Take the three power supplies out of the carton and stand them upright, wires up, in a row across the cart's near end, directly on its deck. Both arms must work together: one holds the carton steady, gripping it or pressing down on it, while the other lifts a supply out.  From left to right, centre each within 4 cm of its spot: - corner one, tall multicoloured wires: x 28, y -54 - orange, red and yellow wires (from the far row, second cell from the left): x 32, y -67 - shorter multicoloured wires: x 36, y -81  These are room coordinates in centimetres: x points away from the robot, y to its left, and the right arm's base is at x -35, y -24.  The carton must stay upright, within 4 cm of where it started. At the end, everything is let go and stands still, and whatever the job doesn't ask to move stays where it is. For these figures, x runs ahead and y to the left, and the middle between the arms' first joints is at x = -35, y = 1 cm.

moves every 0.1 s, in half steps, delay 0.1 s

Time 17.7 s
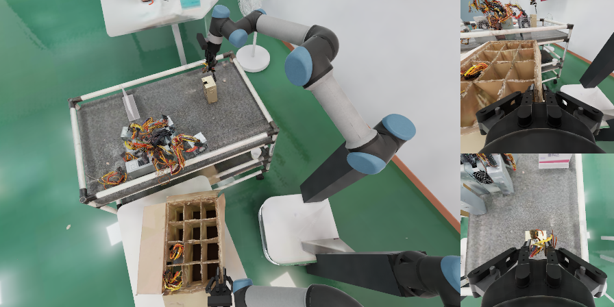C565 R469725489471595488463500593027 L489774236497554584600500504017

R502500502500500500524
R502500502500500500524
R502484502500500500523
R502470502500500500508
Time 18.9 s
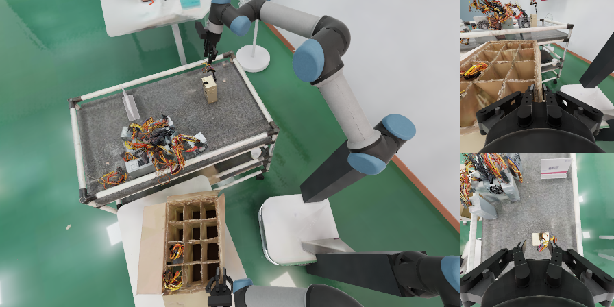C565 R470705481470595488465501594051 L489774236497554584600500504017

R525468281500518506500
R528478269499520508500
R529482265499520508500
R531484264501520508500
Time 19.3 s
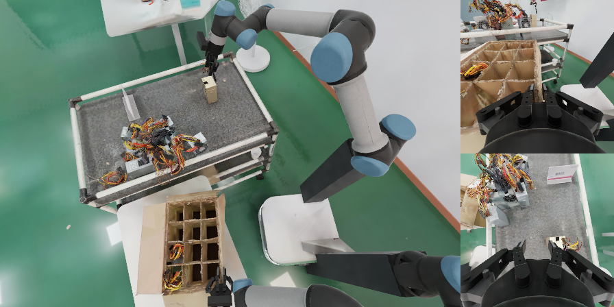C565 R473702456467594490472501596051 L489774236497554584600500504017

R529488263501520508500
R527490263502518506500
R523494263500518506500 L500504500
R519498263500518506500
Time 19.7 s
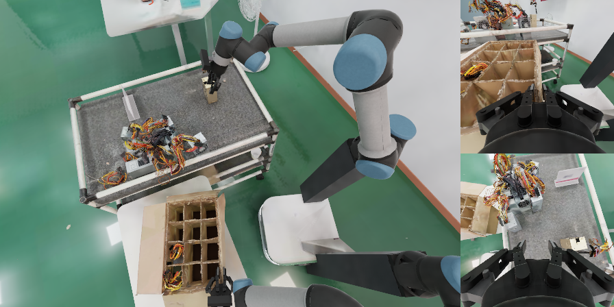C565 R476702428464593493480500598051 L489774236497554584600500504017

R513504262500516506500
R507508264500516506500
R501514263500514506500
R494520265500512506500
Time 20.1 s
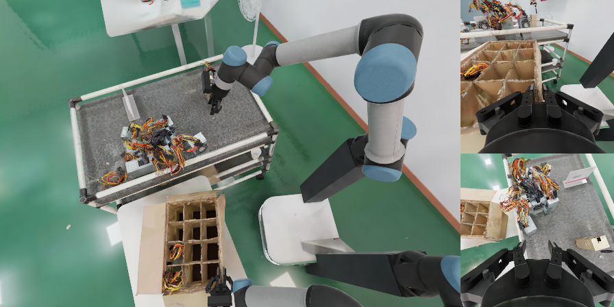C565 R477703399462592495487500599051 L489774236497554584600500504017

R486526266500512506500 L500502500
R482530266500510506500
R474538268500510504500
R470546269500508504500
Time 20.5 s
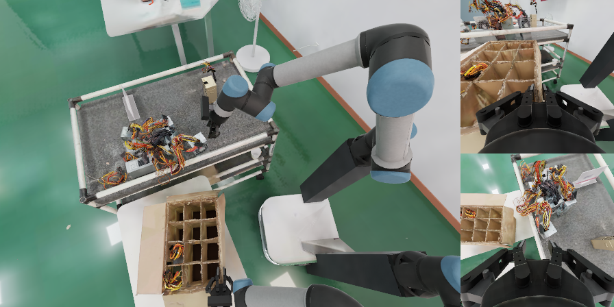C565 R476706371460592497492500600051 L489774236497554584600500504017

R464554271500506502500
R458558274500506502500
R452562276
R445566280
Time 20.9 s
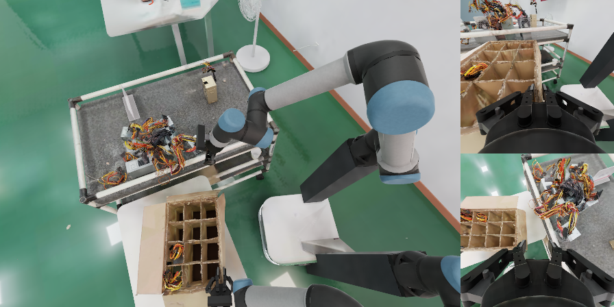C565 R472713344460591498495500600051 L489774236497554584600500504017

R441570281
R437574283
R435576285
R433580285
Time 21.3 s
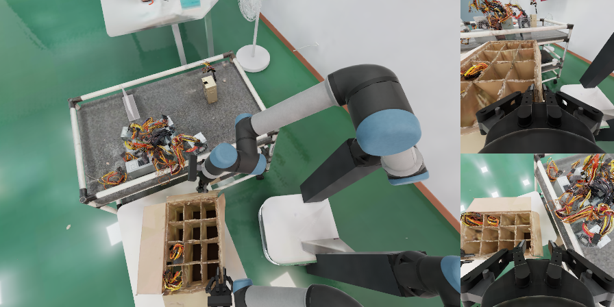C565 R465722318459591498496500600051 L489774236497554584600500504017

R433580287
R433582287
R433582287
R433582287
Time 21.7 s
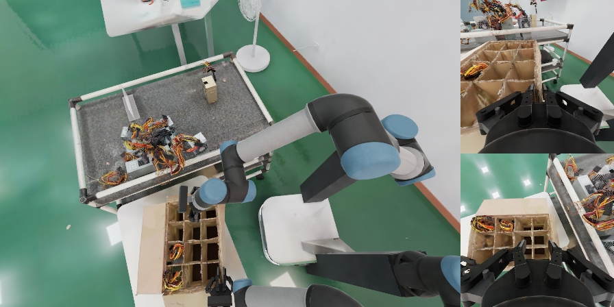C565 R457732293459591498496500600051 L489774236497554584600500504017

R435584291
R438588299
R450594334
R461600369
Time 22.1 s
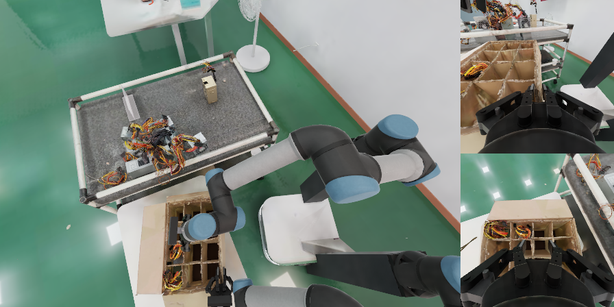C565 R448743268459591498496500600051 L489774236497554584600500504017

R476590412
R486580445
R492562467
R497548482
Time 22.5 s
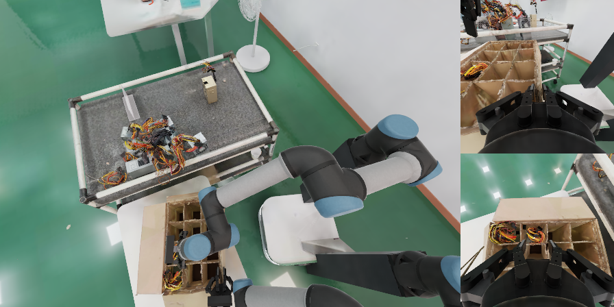C565 R445754256459591498496500600051 L489774236497554584600500504017

R499534490
R498524494
R498512494
R498506496
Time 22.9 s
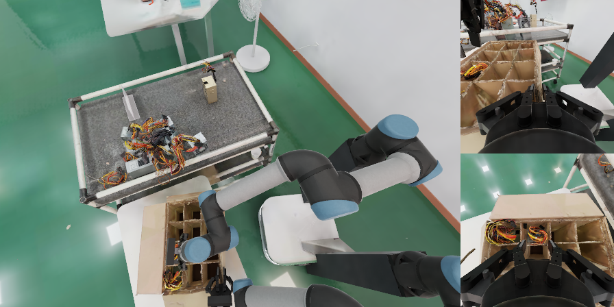C565 R444759255459591498496500600051 L489774236497554584600500504017

R498500496
R498498496
R498496496
R500496496
R500496496
R500496496
R500496496
R500496496
R500496496
R500496498 L500504500
hold
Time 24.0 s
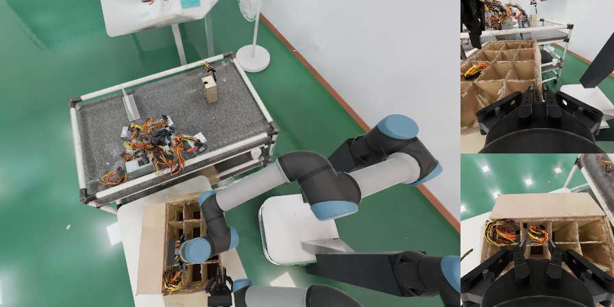C565 R444760254459591498496500600051 L489774236497554584600500504017

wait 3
R498496500
R498496500
R498496500 L500502500
R498496500
R498496500
R498496500
R498496500
hold
hold
R494510500
R490522501
R482546501
R476570502
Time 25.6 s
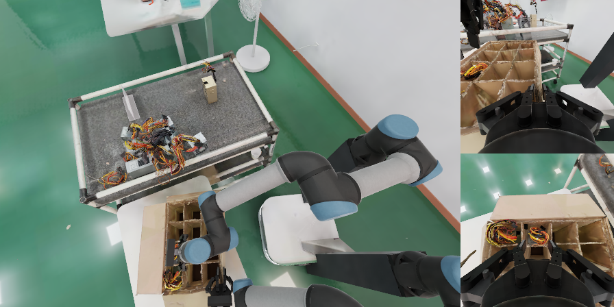C565 R444760254459591498496500600051 L489774236497554584600500504017

R474582502
R474588504
R478580504
R482572505
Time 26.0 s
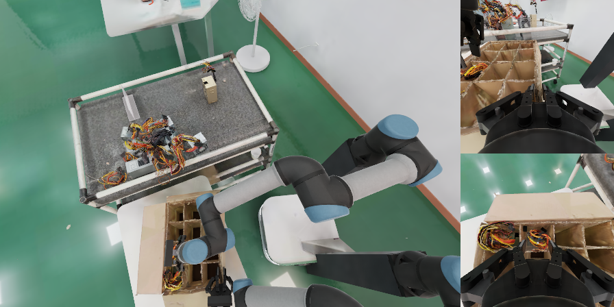C565 R440767253458591498496500600051 L489774236497554584600500504017

R488560505
R492552505
R496544506
R498536506
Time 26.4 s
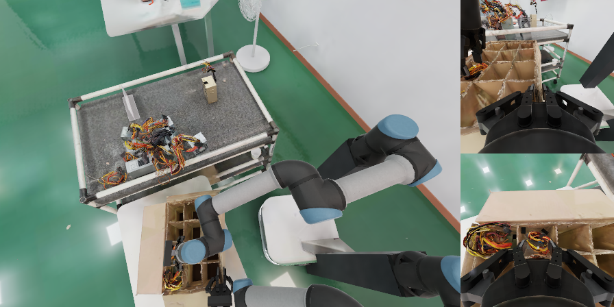C565 R438772253458591498496500600051 L489774236497554584600500504017

R500530506502500500492
R502526506500500500492
R504524506500500498460
R504522504500500498460
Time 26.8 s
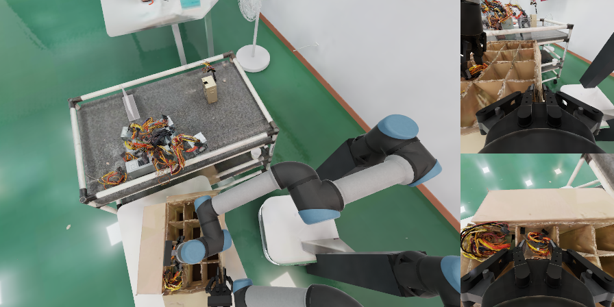C565 R437774253458591498496500600049 L489774236497554584600500504017

R504522504500500498460
R504520506502500498460
R504520506502500498465
R506520504500500498472
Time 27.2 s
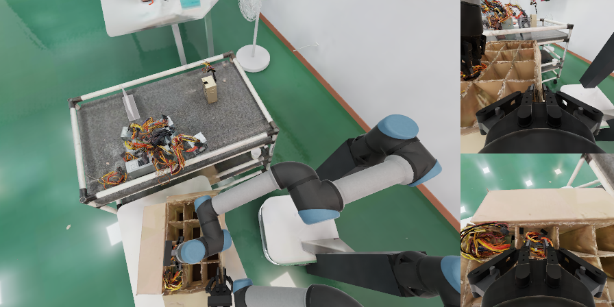C565 R437775253458591498496500600028 L489774236497554584600500504017

R506520504500500498472
R506520504500500498472
R506520504
R506520504
R506520504
R506520504 L500504500
R506504504
R508488505
R508454505
R506418504
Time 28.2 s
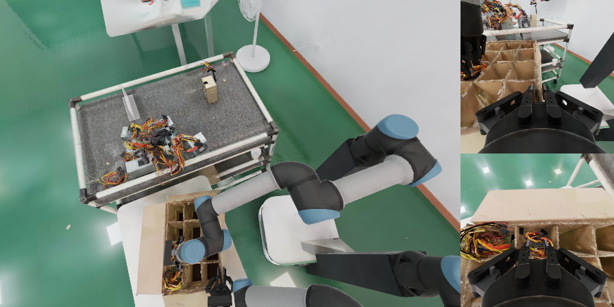C565 R437774254458591498496500600028 L489774236497554584600500504017

R502372502
R500338502
R500314502
R500302502 L500502500
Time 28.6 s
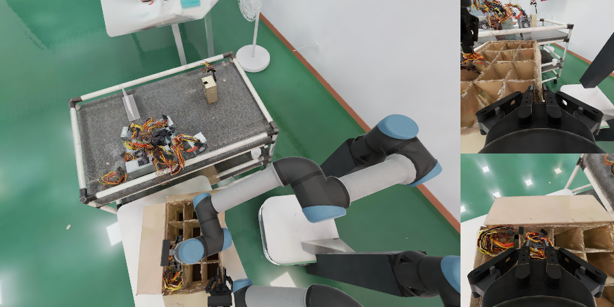C565 R438762254459591498496500600028 L489774236497554584600500504017

R500294502
R500292502
R500290502
R500288502
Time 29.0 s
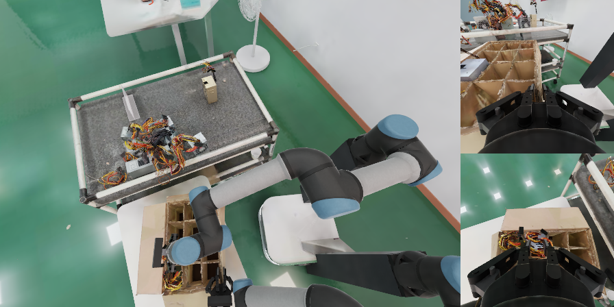C565 R438739254459591498496500600028 L489774236497554584600500504017

R500288502
R500286502
R502286506
R505284512
